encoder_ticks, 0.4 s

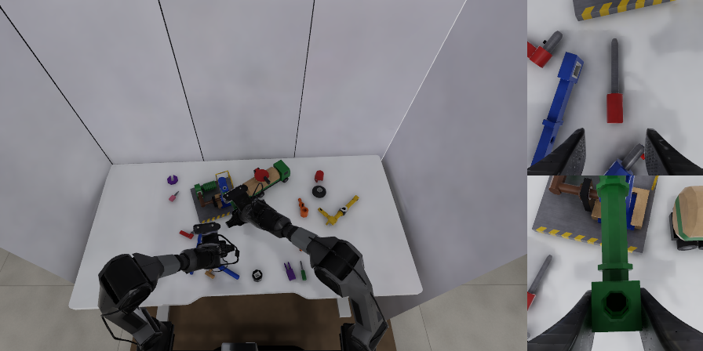R joints 49 117 -89 -13 35 20, 365 63 143, 44 32 -84, 59 -80 1, 28. L joints -47 95 -40 48 36 -95, 264 160 66, 43 14 -89, 19 -98 -6, 42. Camera -105 -28 1071, 56 1 -83, 2 -100 -1
2609,3381,1034,1905,2446,2271,28,1511,3129,1591,2591,2455,966,42

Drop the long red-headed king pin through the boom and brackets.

2605,3383,1032,1915,2458,2267,0,1511,3129,1591,2591,2455,966,43
